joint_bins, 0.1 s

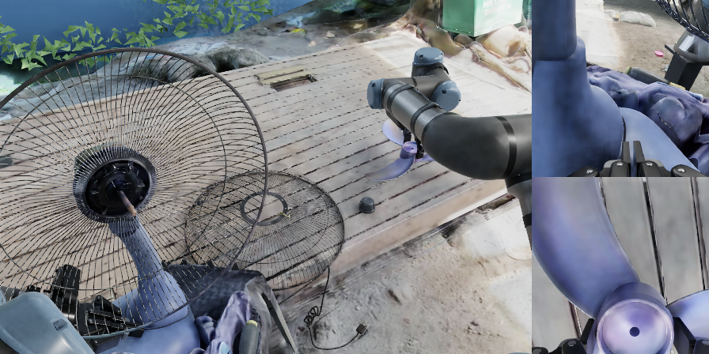R joints -116 -149 -49 -74 87 -103, 682 -844 87, -5 -4 -100, 97 -22 -4, 68. L joints -80 -116 -102 -99 44 132, 476 98 208, -38 -80 -47, -93 31 21, 7. Camera -86 167 1065, 62 -39 -67, -53 -84 0

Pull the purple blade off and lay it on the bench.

128 128 128 129 128 128 81 128 128 128 128 128 128 18
